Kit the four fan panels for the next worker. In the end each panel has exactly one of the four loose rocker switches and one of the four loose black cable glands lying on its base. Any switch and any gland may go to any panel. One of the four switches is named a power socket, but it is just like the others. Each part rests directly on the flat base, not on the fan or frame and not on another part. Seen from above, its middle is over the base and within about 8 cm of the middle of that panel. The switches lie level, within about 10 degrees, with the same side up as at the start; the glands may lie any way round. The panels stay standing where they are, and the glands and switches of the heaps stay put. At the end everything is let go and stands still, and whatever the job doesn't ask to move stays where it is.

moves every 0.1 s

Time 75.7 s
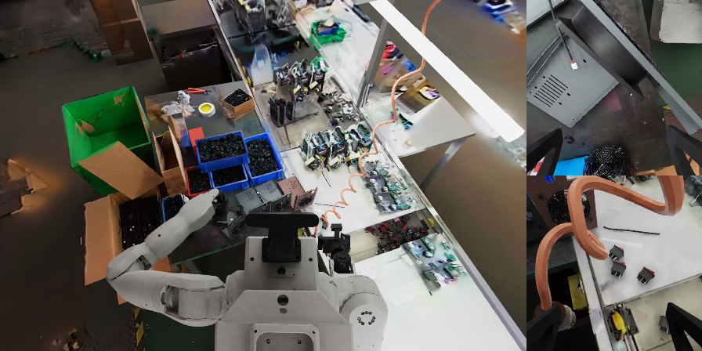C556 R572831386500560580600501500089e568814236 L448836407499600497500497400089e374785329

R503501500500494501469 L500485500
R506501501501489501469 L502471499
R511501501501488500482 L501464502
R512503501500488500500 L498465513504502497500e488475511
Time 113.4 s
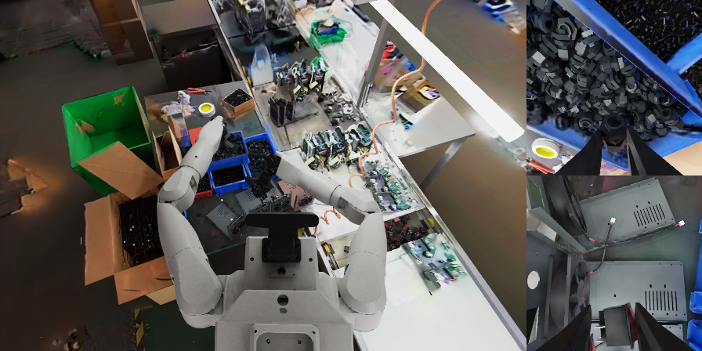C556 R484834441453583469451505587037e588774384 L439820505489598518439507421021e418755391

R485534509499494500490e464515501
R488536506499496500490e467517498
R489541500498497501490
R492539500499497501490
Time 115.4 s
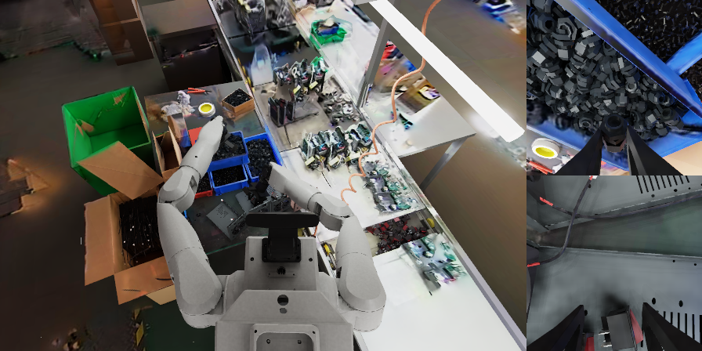C556 R480863444455582465445506583049e568784382 L439820505489598518439507421021e418755391

hold
R501490500
R501480500
R501474500
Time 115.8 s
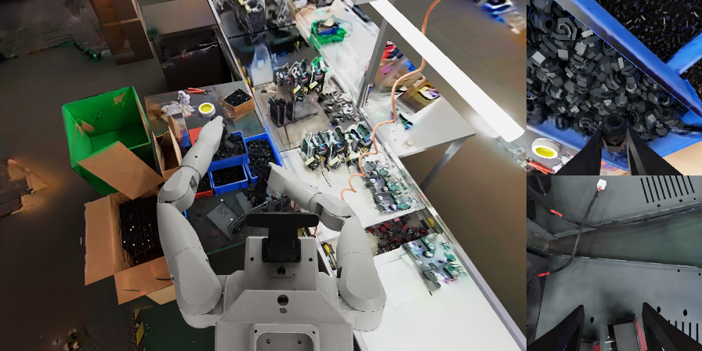C556 R479860441456582463443507582049e569784382 L439820505489598518439507421021e418755391

R504477503
R504479506e510497501
R503482505e507498500
R501487501
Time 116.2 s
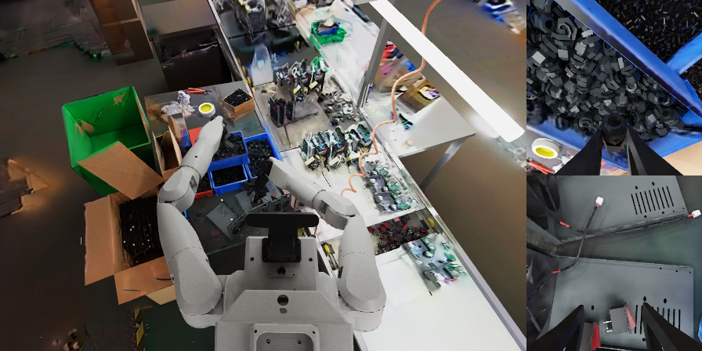C556 R479851444455582465444505583049e572782383 L439820505489598518439507421021e418755391

R502491499
R503493500
R503492501
R502491502
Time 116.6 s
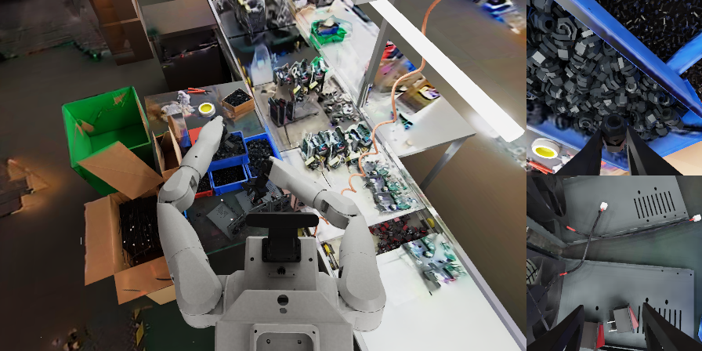C556 R479850443456582464444506583049e574781383 L439820505489598518439507421021e418755391

R502491502
R502493502
R502495502
R502497502
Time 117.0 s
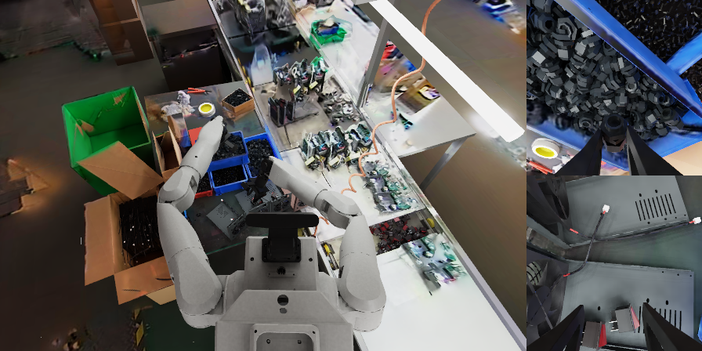C556 R480849443456582464444506583049e574781383 L439820505489598518439507421021e418755391

R502498502
R502498502
R502498501
R501499501
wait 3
R505486496499499498509 L513499492499498499490
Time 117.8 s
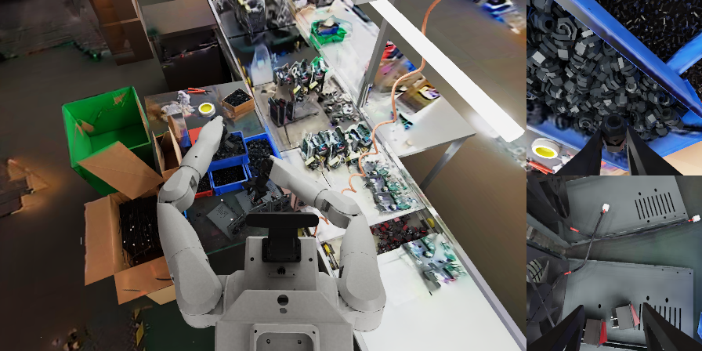C556 R480848442457582463444507583051e575780383 L440820504488598517440507420021e418755391

R511473493498498495509 L526498485498496498490
R514465494499497494506 L535498482498496497490
R517465496500499495500 L535501482498496497490
R519468492500500496500 L534504481497495497490
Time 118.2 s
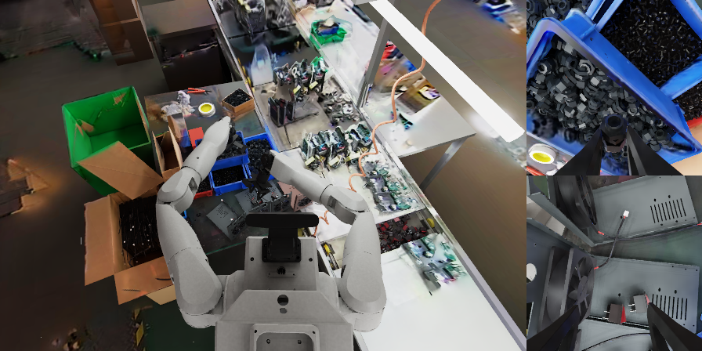C556 R485835439464585461442513581058e582775385 L452818498491599514446507416021e417756390

R520472489500500496500 L532505481497495497490
R523475486501501497500 L533505482498495497490
R524477484501503498500 L535505482498496497490
R524479483501503498500e538484494 L534506482498496497490
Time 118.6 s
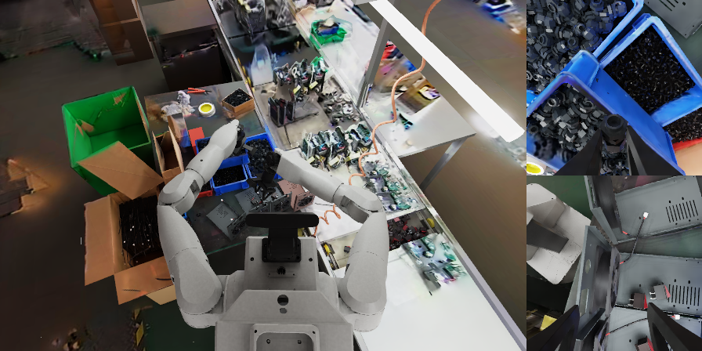C556 R492825432466586461444515582058e594771384 L464819492494599511453507412021e418758390

R526482482502504499500e541484491 L535508482498496497490
R527480482504505499500 L535509482497495497490
R527482479503505500500 L534510483497495497490
R528488478503505500500 L535511483497495497490
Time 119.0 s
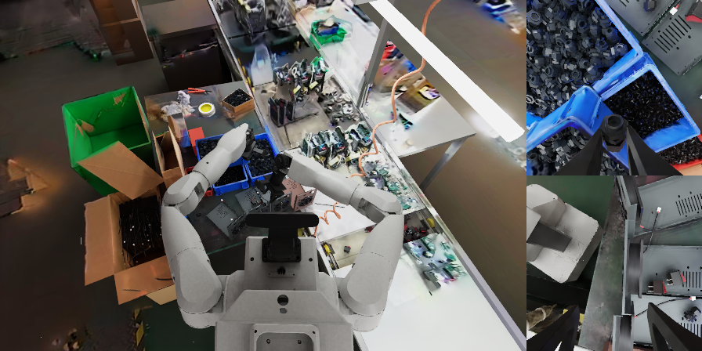C556 R502817425465588467450512586058e609766380 L476822487497600508461506408021e422761390

R527491476503506501500 L536512483497495497490
R527493474503505501500 L535513484497496497490
R528497473503506500500 L535514484497496497490
R528499473504506500500 L535515484496495497490
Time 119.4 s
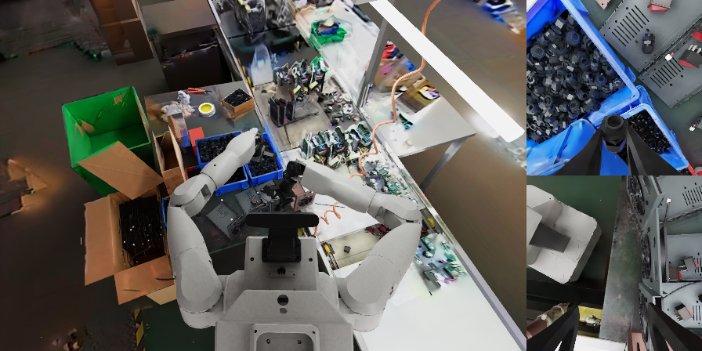C556 R512814415461589474456507590058e624765371 L489826481500600504468504405021e427764390

R528499473504506501500 L534515484496495498490
R528501473504506501500 L535515484496496498490
R529503473504507500500 L535515484496495498490
R528504472503507500500 L534515484496495498490
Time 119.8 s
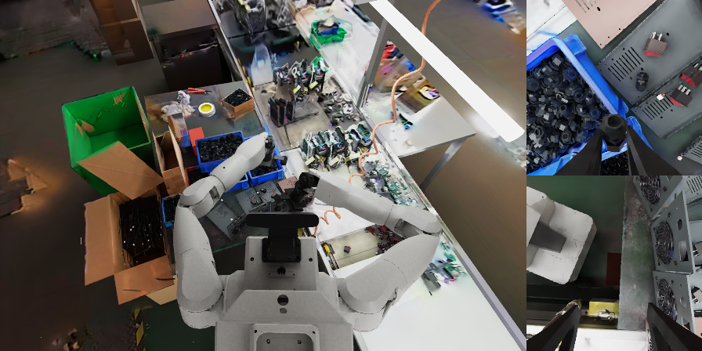C556 R522813406458589484464500593058e637764359 L502832476503600499475500403021e435768391

R528505473503507500500 L534515484496495498490
R529506473504507500500 L535515483496495497490e520506500
R529506473504507500500e528499457 L534515484496495498490e521505500
R530508473503507500500e526498456 L532514485496496499490
